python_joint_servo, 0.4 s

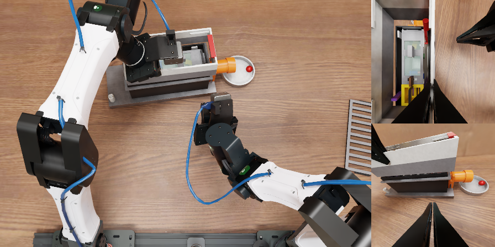R joints 45 92 28 37 23 23, 331 -19 99, 86 30 -42, 25 -95 -17, 3. L joints -13 116 108 -74 23 68, 398 98 163, 4 -41 -91, -99 -14 2, 4. Camera 28 35 895, 31 -1 -95, 0 -100 1
right.servo_j([0.781, 1.612, 0.492, 0.642, 0.395, 0.397])
right.gripper.move(0.003)
left.servo_j([-0.220, 2.032, 1.883, -1.288, 0.394, 1.192])
left.gripper.move(0.004)

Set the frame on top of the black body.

right.gripper.move(0.004)
left.servo_j([-0.209, 2.004, 1.840, -1.266, 0.386, 1.190])
left.gripper.move(0.000)
